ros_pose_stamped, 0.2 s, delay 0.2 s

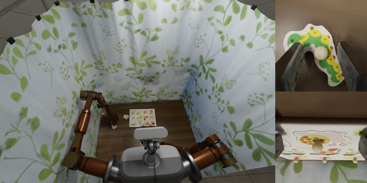R 404 -48 24, 71 -2 -71, 3 100 0, 66. L 433 321 25, -41 -9 -91, -22 98 0, 28. Camera -125 61 1298, 62 -2 -78, -6 -100 -2
right_pose: {position: {x: 0.4044, y: -0.0475, z: 0.0243}, orientation: {x: 0.016, y: 0.923, z: -0.006, w: 0.384}}
right_gripper: {position: 0.0655}
left_pose: {position: {x: 0.4331, y: 0.3211, z: 0.0252}, orientation: {x: 0.108, y: -0.970, z: 0.022, w: 0.216}}
left_gripper: {position: 0.0275}

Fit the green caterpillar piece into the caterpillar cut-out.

right_pose: {position: {x: 0.4028, y: -0.0479, z: 0.0224}, orientation: {x: 0.020, y: 0.927, z: -0.008, w: 0.376}}
right_gripper: {position: 0.0647}
left_pose: {position: {x: 0.4326, y: 0.3212, z: 0.0213}, orientation: {x: 0.110, y: -0.970, z: 0.023, w: 0.217}}
left_gripper: {position: 0.0212}
